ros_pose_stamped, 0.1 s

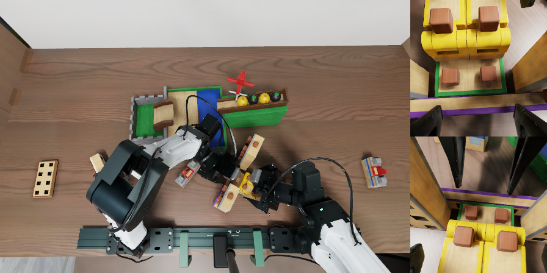R 164 -99 73, 31 71 -63, 92 -38 2, 89. L 200 -22 48, -35 -58 -74, -86 51 0, 57. Camera 60 37 806, 34 2 -94, 0 -100 -2
right_pose: {position: {x: 0.1643, y: -0.0994, z: 0.0732}, orientation: {x: -0.749, y: -0.504, z: -0.362, w: 0.231}}
right_gripper: {position: 0.0889}
left_pose: {position: {x: 0.2005, y: -0.0217, z: 0.0479}, orientation: {x: 0.460, y: -0.811, z: 0.177, w: 0.314}}
left_gripper: {position: 0.0567}

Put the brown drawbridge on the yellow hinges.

right_pose: {position: {x: 0.1678, y: -0.1101, z: 0.0729}, orientation: {x: -0.760, y: -0.502, z: -0.355, w: 0.208}}
right_gripper: {position: 0.0893}
left_pose: {position: {x: 0.2133, y: -0.0127, z: 0.0546}, orientation: {x: 0.465, y: -0.814, z: 0.183, w: 0.297}}
left_gripper: {position: 0.0561}
